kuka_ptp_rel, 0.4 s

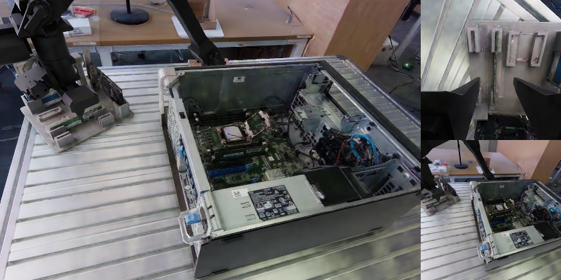R joints -36 124 103 -70 1 -9, 333 -248 69, -2 -1 -100, -45 -89 1, 49. Camera 719 168 504, -68 -12 -72, -29 95 11

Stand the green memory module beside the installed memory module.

PTP_REL {A1 0.15, A2 -0.25, A3 -2.98, A4 2.87, A5 -0.16, A6 0.08}
GRIP(38.4)
